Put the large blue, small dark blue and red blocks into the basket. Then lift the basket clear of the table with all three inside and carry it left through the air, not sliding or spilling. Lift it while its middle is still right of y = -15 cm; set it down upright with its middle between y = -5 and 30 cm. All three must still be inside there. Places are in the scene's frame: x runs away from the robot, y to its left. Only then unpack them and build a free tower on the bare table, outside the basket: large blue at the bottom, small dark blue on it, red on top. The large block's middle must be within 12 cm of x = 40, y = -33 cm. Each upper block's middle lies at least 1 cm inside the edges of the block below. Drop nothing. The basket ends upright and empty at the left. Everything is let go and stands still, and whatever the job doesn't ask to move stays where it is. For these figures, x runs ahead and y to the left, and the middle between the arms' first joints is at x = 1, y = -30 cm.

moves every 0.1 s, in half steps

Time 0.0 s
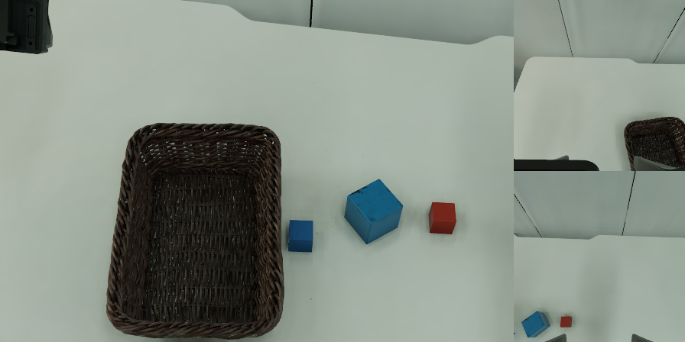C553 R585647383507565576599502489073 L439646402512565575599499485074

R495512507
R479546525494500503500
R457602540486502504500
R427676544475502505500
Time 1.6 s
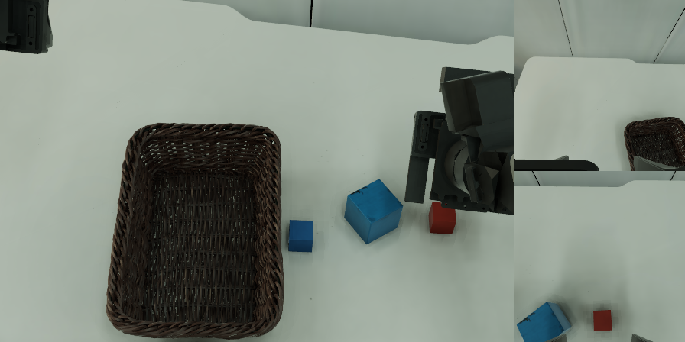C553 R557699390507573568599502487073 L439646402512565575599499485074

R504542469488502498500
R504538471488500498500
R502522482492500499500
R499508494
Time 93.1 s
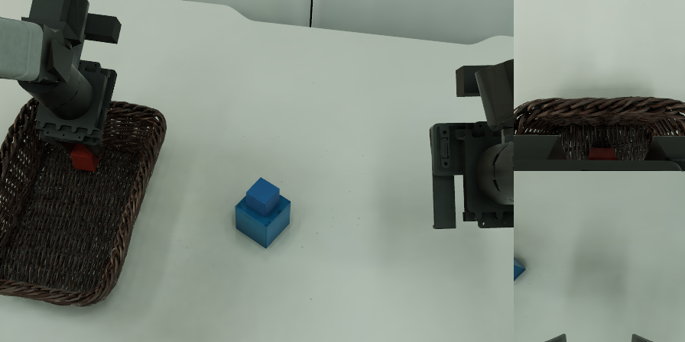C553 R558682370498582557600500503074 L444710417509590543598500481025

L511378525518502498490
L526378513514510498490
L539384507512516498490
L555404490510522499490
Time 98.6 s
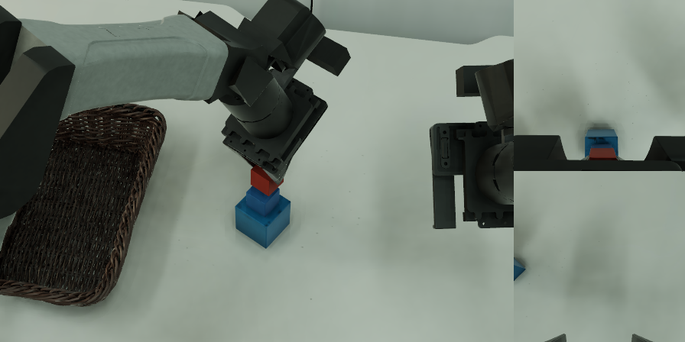C553 R558682370498582557600500503074 L503697396528590533577500437025

L490512489
L493508493
L495504495
hold
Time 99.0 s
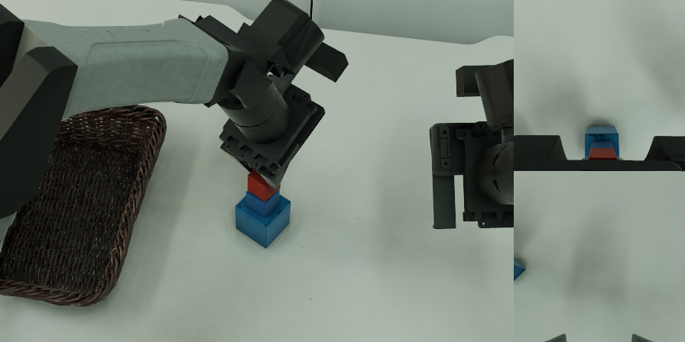C553 R558682370498582557600500503074 L503698395527591533577500437025

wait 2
L498498498
L500494498
L500490498
L500484498
L500486498
L502490500
L502496502
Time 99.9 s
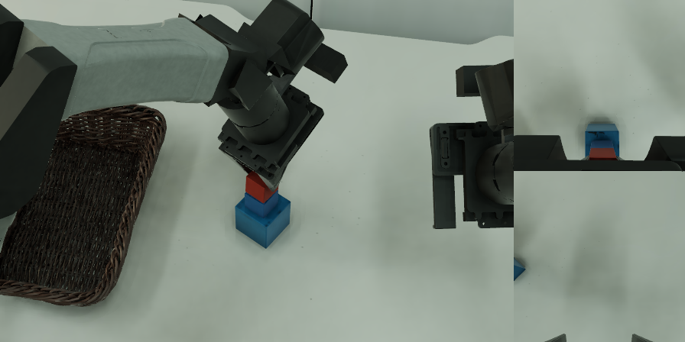C553 R558682370498582557600500503074 L502698395526591532577500437025

L502502502
hold
hold
hold
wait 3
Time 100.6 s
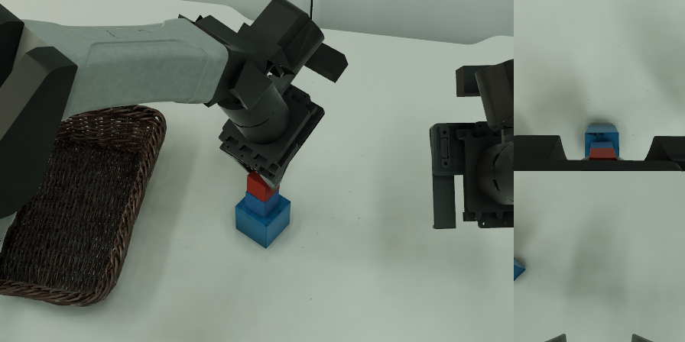C553 R558682370498582557600500503074 L503698395527591532577500437025

hold
L500500498500500500534
L498500498500500500534
L498500498500500500531
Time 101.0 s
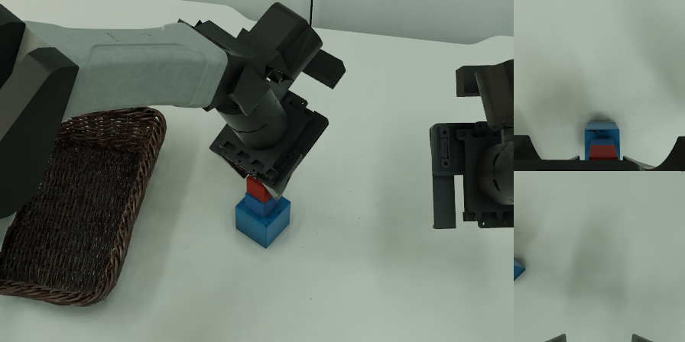C553 R558682370498582557600500503074 L502699394526592531577500437054

L505488505504500497509
L510466511505500493500
L512446513507500491500
L504422501507500493500
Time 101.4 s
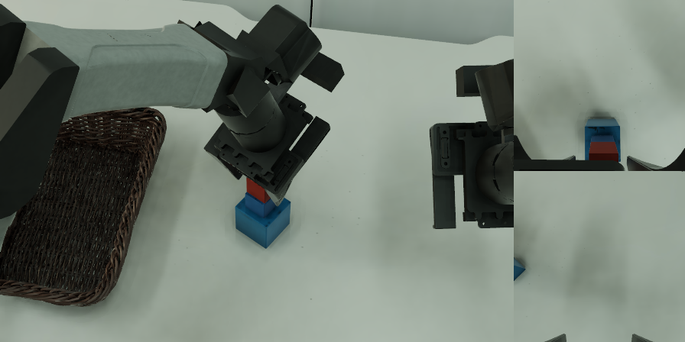C553 R558682370498582557600500503074 L500700392524593529577500437058

L497396496507500493500
L495376491511500490500
L496370488513500488500
L503402495513500488500
